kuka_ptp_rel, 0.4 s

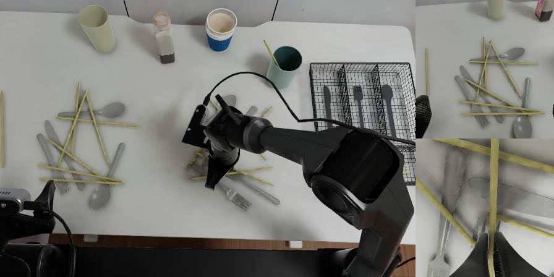R joints 49 116 -64 -4 45 -17, 226 -52 32, -2 -5 -100, 92 -40 0, 4. L joints -1 1 -26 0 62 -1, 114 298 266, 83 0 -56, -2 -100 -4, 100. Camera -1 -1 845, 33 -1 -94, 1 -100 2

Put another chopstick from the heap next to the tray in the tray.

R: PTP_REL {A1 0.13, A2 -3.37, A3 -2.49, A4 0.26, A5 5.78, A6 -0.27}
R: GRIP(0.0)
